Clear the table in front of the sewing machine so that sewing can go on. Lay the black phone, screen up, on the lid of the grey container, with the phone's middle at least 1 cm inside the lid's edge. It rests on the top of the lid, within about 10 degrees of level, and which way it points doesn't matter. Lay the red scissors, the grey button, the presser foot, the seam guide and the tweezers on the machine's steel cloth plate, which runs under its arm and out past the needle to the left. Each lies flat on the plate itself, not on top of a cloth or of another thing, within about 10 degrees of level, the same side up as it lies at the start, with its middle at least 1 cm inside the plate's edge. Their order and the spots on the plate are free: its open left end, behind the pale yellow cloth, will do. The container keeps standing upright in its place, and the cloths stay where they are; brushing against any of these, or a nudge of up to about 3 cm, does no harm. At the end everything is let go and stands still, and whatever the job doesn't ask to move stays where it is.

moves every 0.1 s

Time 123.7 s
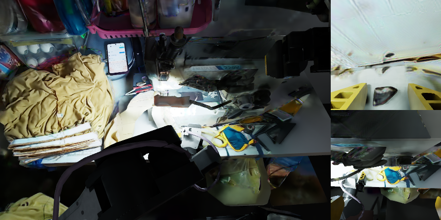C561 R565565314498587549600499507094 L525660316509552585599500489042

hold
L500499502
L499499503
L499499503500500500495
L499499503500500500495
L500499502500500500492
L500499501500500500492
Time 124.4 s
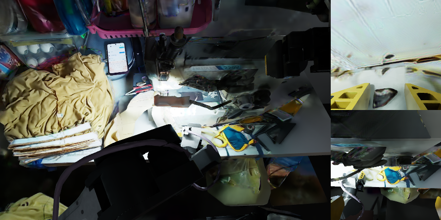C561 R565565314498587549600499507094 L525660316510552585599500489033

L499499501500499500492
L499499502500499500492
L499499501500499500492
L499499501500499500492
L499499501500499500492
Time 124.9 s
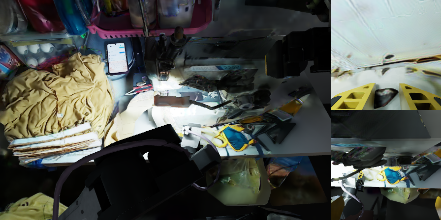C561 R565565314498587549600499507094 L525660316510552585599500489023

L500499501500499500495
L500499501500499500495
L503491503501500497506
L506484504502500496500
L508475505503500494500
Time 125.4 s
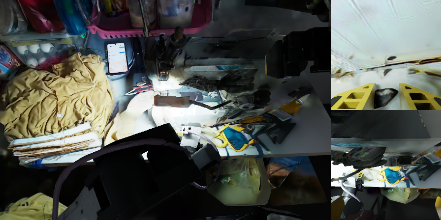C561 R565565314498587549600499507094 L525660317508552585599501489023

L512466505504500492500
L511464501504501493500
L506468497502501496500
L503479495
L505485496502501497500
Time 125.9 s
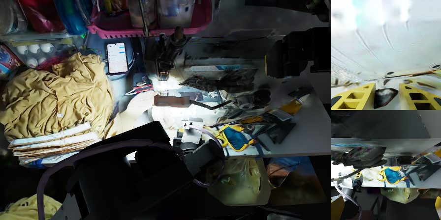C561 R565565314498587549600499507094 L525652317509551585599499490023

L506488497502501496500
L506489497502501496500
L507488498502501496500
L508488498502501496500
L507489499502500496500
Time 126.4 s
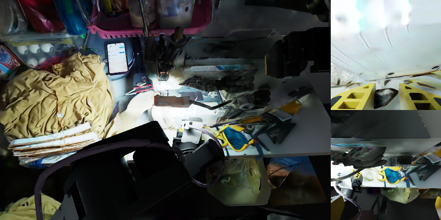C561 R565565314498587549600499507094 L525651317510551586599498490023

L505492500502500497500
L504496499
L502498499
hold
hold
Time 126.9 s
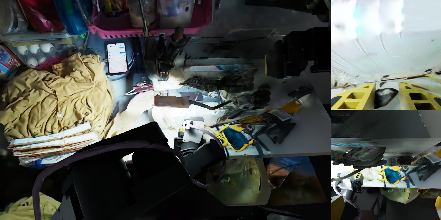C561 R565565314498587549600499507094 L526650317511550586599496489023

hold
L496492493500501502500
L491485485500502505500
L477480477500506504500
L464480474500509503500
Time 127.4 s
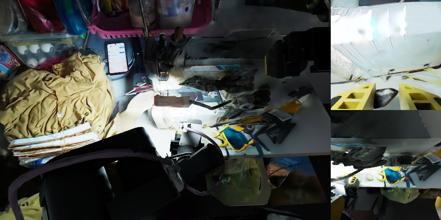C561 R565565314498587549600499507094 L522643311513548586599497487023

L447488474498515504500
L440494475497520506500
L435497481496524508500
L435498485496527509500
L444489496496532508500
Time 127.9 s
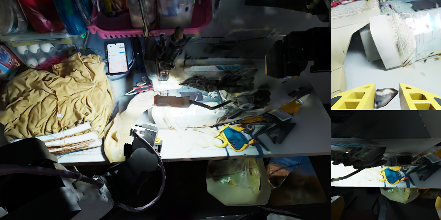C561 R565565314498587549600499507094 L491636305527549583596497471023

L453481504496537508500
L472469518497541506500
L488460527499545503500
L503453543502546500500
L507447553506545498500
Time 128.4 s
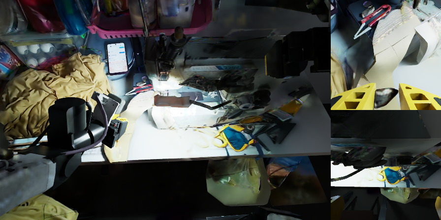C561 R565565314498587549600499507094 L471624318546561564582499443023

L509460560506542498500
L508474563505539498500
L510491567505536497500
L510501569506533497500
L513509562507527496500
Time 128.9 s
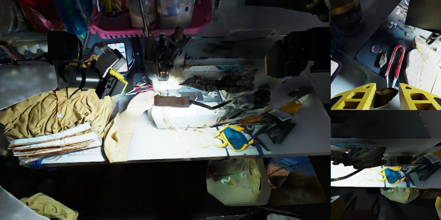C561 R565565314498587549600499507094 L472618343565563542556496417023

L515513556507523495500
L518514543505516495500
L521514535504512495500
L528514520501508495500
L537514510500507495500
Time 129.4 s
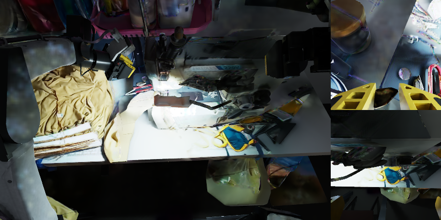C561 R565565314498587549600499507094 L478622362572560535541503409023

L542516504498505495500
L540517504496503495500
L528523503495501496500
L516527502494500497500
L507527501494500497500
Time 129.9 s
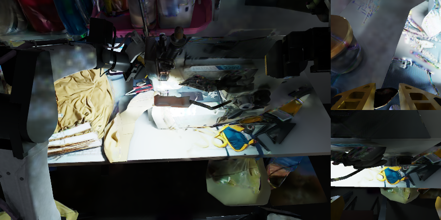C561 R565565314498587549600499507094 L490624364574558534539505408023

L504527500494500498500
L504525498495501498500
L504524497495502498500
L504523496494502497500
L503523495494502497500
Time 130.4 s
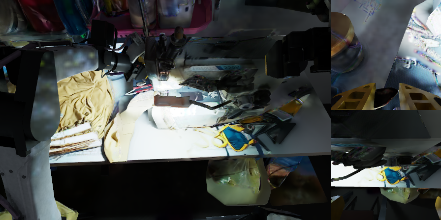C561 R565565314498587549600499507094 L490626365573558535540505408023

L503522495494502497500
L503521495495502498500
L503521495494502498500
L503517495495502498500
L503508496497502498500
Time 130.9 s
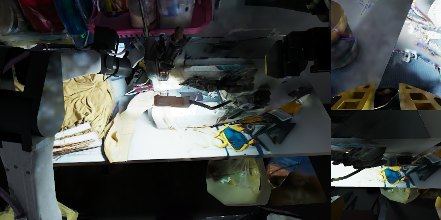C561 R565565314498587549600499507094 L491631364574559532539500408023

L503500498
L502497499
L501498500
hold
hold
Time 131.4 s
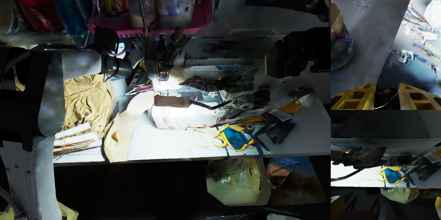C561 R565565314498587549600499507094 L491631363575558531538499408023

L500498501
L500498501
L500498502
L500498502
L500498502
L500498502
hold
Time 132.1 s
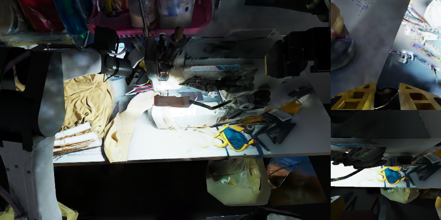C561 R565565314498587549600499507094 L491631363575558531538499408023

hold
hold
hold
R505497500501498500500 L500500500501500500514
R510494499501497499500 L500500500501500500508
R519504499502493499489 L499483503504500499500
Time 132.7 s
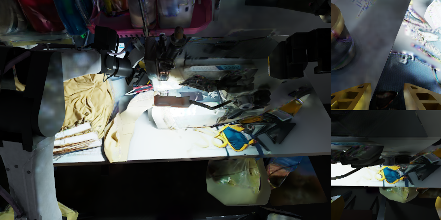C561 R566565314498588548600498507094 L491631364575558531538499408034

R525514500504490500489 L499466506508500498500
R530530500504486500484 L498460506509500498500
R528541496503483501489 L496455505511500498500
R527544496504481501484 L486454500511500498500
R525544497505479502488 L477459493509500498500
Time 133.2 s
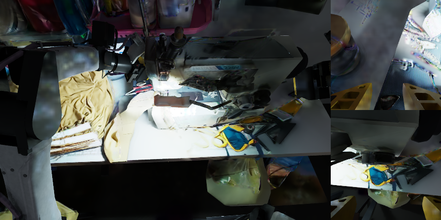C561 R581578314494586551599497515068 L491626364576556533538503408031

R524544498506479502483 L467473475504499500500
R524546501506479502489 L460486461499498501500
R523550502505480503484 L463493445496497503505
R523550502505480503489 L467492437496496503505
R522550503506481504484 L469492432497493503508
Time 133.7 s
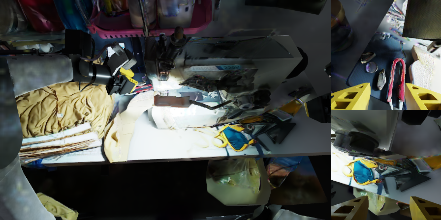C561 R596598313482583553593497535039 L478622345573559533542499409037

R522551504506481504488 L467492432498490504506
R521551504506482504494 L459490442499483505509
R521552504507483504500 L453486452500477505506
R521551505507483504500 L448483469499471504509
R520551506507484504500 L448483480498467502506
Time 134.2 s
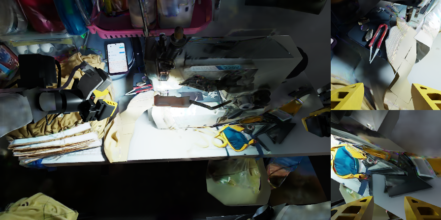C561 R606621314468580551585501552030 L463615325561563549562501422051

R522549510507484503500 L447487489496465502509
R527544514509484501500 L447491492495464501506
R529541517510484500500 L446492495494464501509
R527540517509484501500 L445493495494464500506
R522535523509481501500 L444493495493463500509
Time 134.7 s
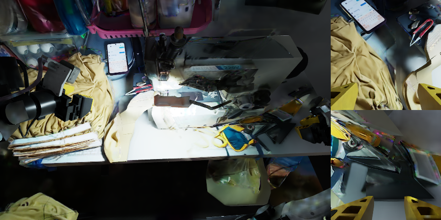C561 R616642319455576546573502568030 L444609325535566567589500454065

R517530528508479502500 L444491495494463500506
R504521537507476500500 L443485496495463501509
R491515545506475499500 L441477497497463502506
R477510545505478498500 L450471492499468502508
R472510538504483498500 L459468485500473502506
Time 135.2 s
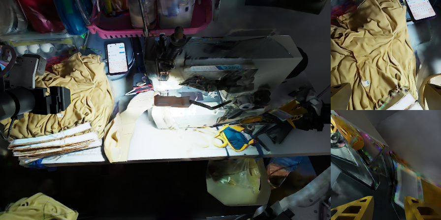C561 R617649332443574536553499585030 L427606323509572568599497489077

R477510522502490500500 L473475487501482502500
R484510512500495501500 L481481493503488502500
R492508506 L488490496502492502500
R496507504 L490494495501494501500
R497507503 L491493496501495502500
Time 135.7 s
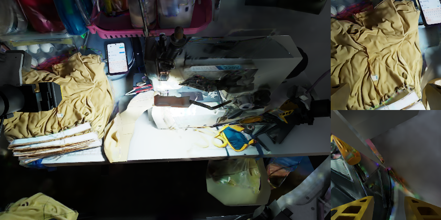C561 R611650337441574532545497589030 L422602321500573569600498502080

R497507503 L492493496501496502500
R497507503 L494493497502497502500
R497507503 L496494499
R497505502 L498498499
R498502502
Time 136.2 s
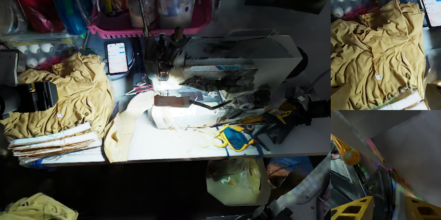C561 R610652337440574531545499589030 L420600320497572570600499505080

R500499502
R500499502
hold
hold
hold
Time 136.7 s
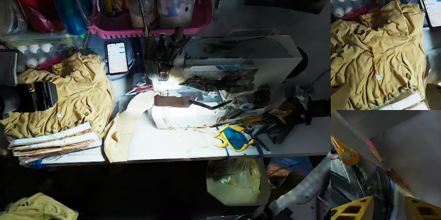C561 R610652337441574531545498590030 L420600320497572570600499505080

R496502500501499502500
R493504500502498503500
R490509501502498504500
R487513502502498503500
R486518501501498504500
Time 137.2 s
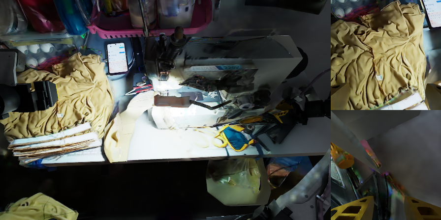C561 R609654339439573533543496590030 L420600320497571570600499505080

R485520497499497505500
R487519494498498505500
R491515496
R495506498
R495505496
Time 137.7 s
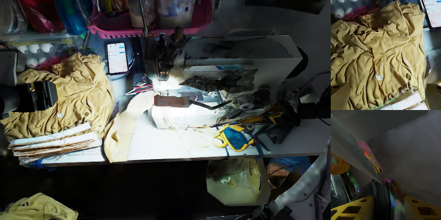C561 R606659340437570532542497591030 L420600320497571570600499505080

R495505495
R496505495
R495505495
R495505495
R496505495
R496505495
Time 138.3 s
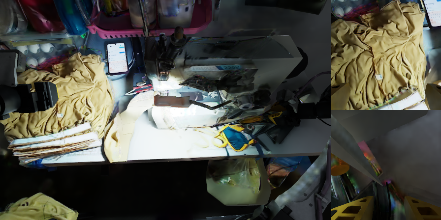C561 R606659340436570532542497591030 L420600320497572570600499505080

R496505495
R497505495
R498505495
R499505496
R500505496
R500504496
R500504496
R500504496
R500504496
R500504497
R500504497
R500504497
R500503497
R500504497
R500504497
R500504497
R500504497
R500504497499499499491
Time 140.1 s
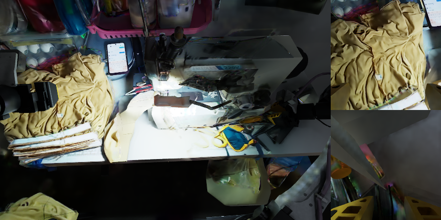C561 R605659340435569532542497591028 L420600320497572570600499505080

R500504497499499499491
R501503498
R502503498
R502503499
R501503498
R502502498
R501502498
R501503498
R501502498
R501502498
R501502498
R501503498
R501502498
R501502498
R501502498
R501502498
R501502498
R501502498
R501502498
R501502498
R501502498499500498495
R501502498499500498495
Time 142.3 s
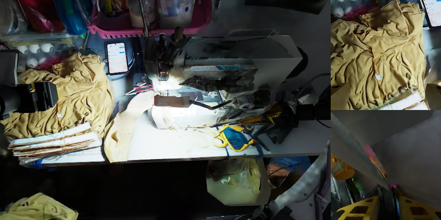C561 R604659339434568532542498591018 L420600320497572570600499505080

R502502498499499498491
R503502499499499498492
R503502500500499497493
R504502500500500497495
R503502499499500498495
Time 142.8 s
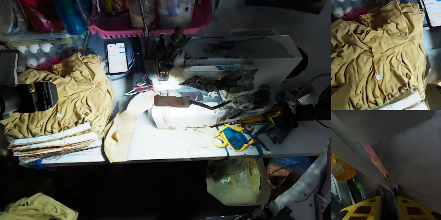C561 R604659339434568532542498591014 L420600320497572570600499505080

R507492503501500496506
R510482506503500494500
R516478507504501493500
R521474508505502493500
R528472505504503493500
R534470504504504493500
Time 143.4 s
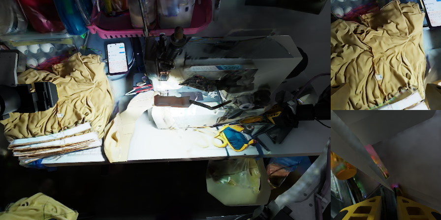C561 R605659338435570530541499591014 L420600320497572570600499505080

R538467500504506494500
R538465498505509496500
R530467502507508497500
R522467508508506497500
R516467512508504498500
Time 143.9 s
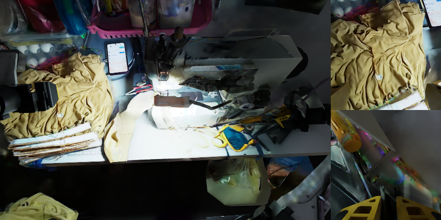C561 R611659334438572531545501589014 L420600320497572570600499505080

R515467513508504498500
R515467513508504498500
R516467513508504497500
R515469513508504497500
R512472511507503498500
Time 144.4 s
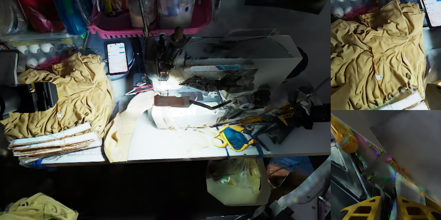C561 R614654336440572534546496589014 L420600320497572570600499505080

R507481508505502499500
R501493504
R498501500
R498503499
R498503499
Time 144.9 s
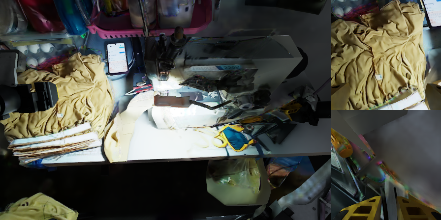C561 R615650338441571538547492588014 L420600320497572570600499505080

R498503498
R499503498
R499503499
R499503499
R499503499
R499503499
R499503499
R499496489497502502500
R500489479495503503500
R495473467496508503500
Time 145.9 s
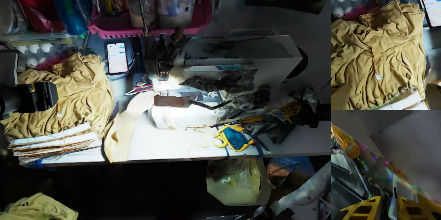C561 R614649334439570536549498587014 L420600320497572570600499505080

R494458462499512500500
R486443462500516498500
R477438463501519498500
R465439465500521500500
R458442468499521502500
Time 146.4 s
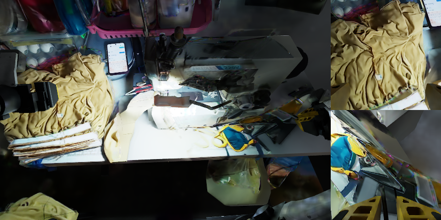C561 R605626318451572549567494574014 L420600320497572570600499505080

R453446474498521503500
R450449479498520504500
R444452483497519505500
R438455488496517505500
R435459491495516505500
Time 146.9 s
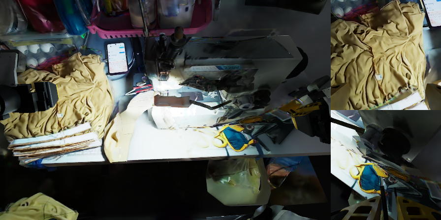C561 R586604310464572560580491559014 L420600320497572570600499505080

R436464491494517505500
R436470491492518506500
R437473491491519506500
R439477493491521506500
R443478496492523505500
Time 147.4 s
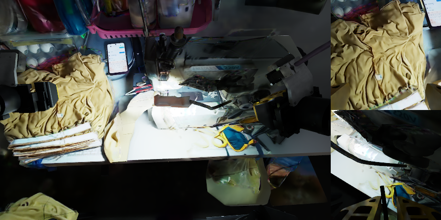C561 R551586305467572561585495552014 L420600320497572570600499505080

R446477501493526503500
R448472506496529502500
R449471511499531501500
R449473514500533500500
R447481518501533499500
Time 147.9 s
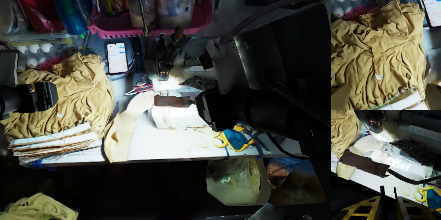C561 R519577303474577558592501540014 L420600320497572570600499505080

R444482521504532500500
R441488524507531500500
R438490525509530502500
R438501530510529501500
R439510533510528501500
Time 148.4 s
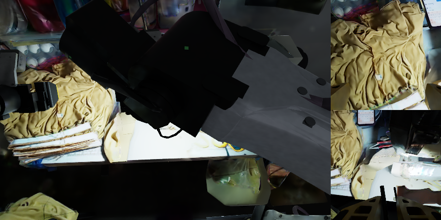C561 R491579310494578562599498512014 L420600320497572570600499505080

R446522539510527501500
R451530542511526501500
R463539547510525500500
R471544549510524499500
R483548553509523499500
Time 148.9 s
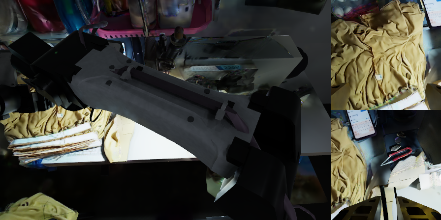C561 R471598325512576564599498484014 L420600320497572570600499505080

R493550557508522499500
R504550563508521498500
R508550564508519498500
R511542558507515497500
R513535551507512497500
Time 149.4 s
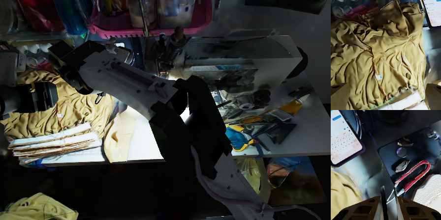C561 R472620347527575561592498461014 L420600320497572570600499505080

R512522540507508497500
R511513533506505497500
R508505521505503496500
R505503514505501495500
R503503509504500495500
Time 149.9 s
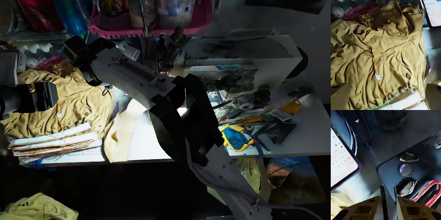C561 R475624355529574561589502455014 L420600320497572570600499505080

R503504508504500494500
R504504507504500494500
R504504507504500494500
R504504505503500495500
R503503503502500496500
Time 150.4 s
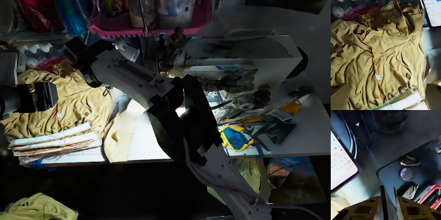C561 R475624356531572562589500455014 L420600320497572570600499505080

R502501502
hold
hold
hold
hold
R504504505499497500500
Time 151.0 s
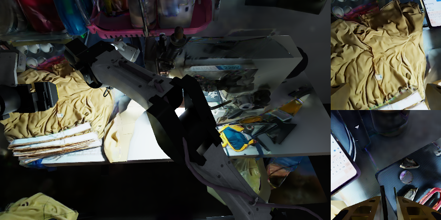C561 R475624357532570564590500456014 L420600320497572570600499505080

R508508510499493500500
R515510512497493498500
R518500514496494498500
R510490514499496501500
R505493509499497502500
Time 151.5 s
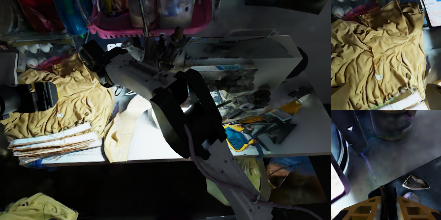C561 R480631364531569565591497460014 L420600320497572570600499505080

R501496502499497502500
R500500499498497502500
R501501497497498501500
R501500497498499502500
R501499497498499502500
